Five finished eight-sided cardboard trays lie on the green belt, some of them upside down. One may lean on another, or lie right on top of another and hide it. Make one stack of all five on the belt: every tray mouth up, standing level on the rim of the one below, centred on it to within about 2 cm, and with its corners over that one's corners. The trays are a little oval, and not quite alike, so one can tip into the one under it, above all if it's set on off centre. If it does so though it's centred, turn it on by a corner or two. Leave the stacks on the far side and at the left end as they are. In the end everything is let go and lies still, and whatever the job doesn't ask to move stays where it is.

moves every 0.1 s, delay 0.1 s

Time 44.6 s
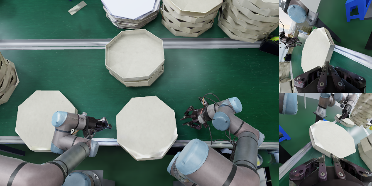C568 R558819333432573494459468585024 L458819327568573506433566465000

R496509500500500500476 L503508501
R495512499500500500476 L505511501
R493514499 L505513501
R494513499499500500492 L505513501
R494513499 L505512501
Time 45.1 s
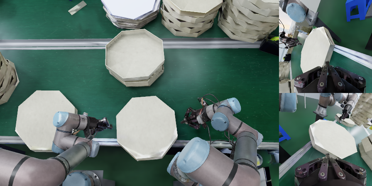C568 R557822333432573494458468585000 L459821327568573506433566465000

R494512500 L505511501
R495511500 L504510500
R495510500 L504509500
R496509499 L503508500
R496508499 L503508500
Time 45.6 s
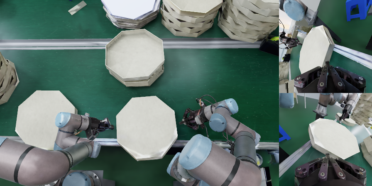C568 R556825333432573494458468585000 L460824328568573506433566465000

R496507499 L503507501
R497506500 L502506501
R497506500 L502506501
R497505500 L502505500
R498505500 L502505500
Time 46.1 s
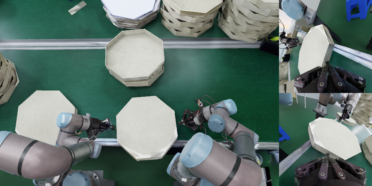C568 R555827333432573494458468585000 L461826328568573506433566465000

R497503499 L502503500
R497502499 L502502500
R496501499 L503501500
R496501499 L503501501
R495501500 L504501501
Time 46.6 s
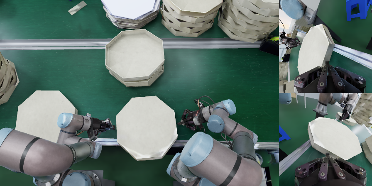C568 R554828333432573494458468585000 L462826328568573506433566465000

R495500500 L504501501
R495500500 L504501501
R495500499 L504501501
R495500499 L504501501
R496500499 L503500500
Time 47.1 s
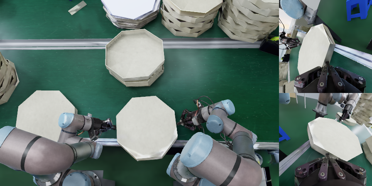C568 R553828333432573494458468585000 L463827328568573506433566465000

R497500500
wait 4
R499500500 L501500501
hold
hold
hold
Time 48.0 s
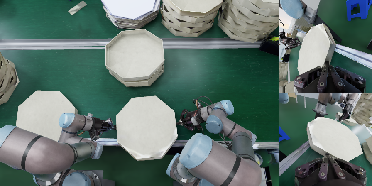C568 R552828333432573494458468585000 L464827328568573506433566465000

hold
R499482499 L501483500
R498465499 L501465500
R498446509 L501446510
R498434518 L501433519
R498426527 L501425528
R498422532 L500420533
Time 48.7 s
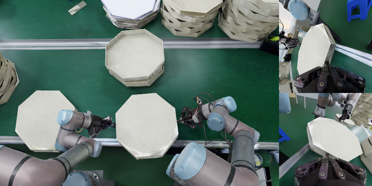C568 R552817335432573494458468585000 L464817330568573506433565465000

R498420535 L500418535
R497419536 L500416536
R497438528 L500435528
R497438528 L500435528
R497437529 L500434529
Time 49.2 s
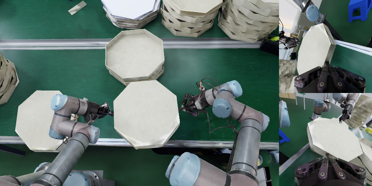C568 R552795345432573494458468585000 L463794340568573506433565465000

R497430532 L501428532
R497425535 L501423535
R497422536 L501419536
R497420537 L501418537
R497420537 L501417537
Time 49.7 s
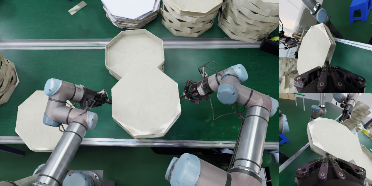C568 R551774355432573494458468585000 L463774350567573507433565465000

R497419538 L501417538
R497419538 L501417538
R497419538 L500417538
R497439529 L501437528
R497458519 L501456519
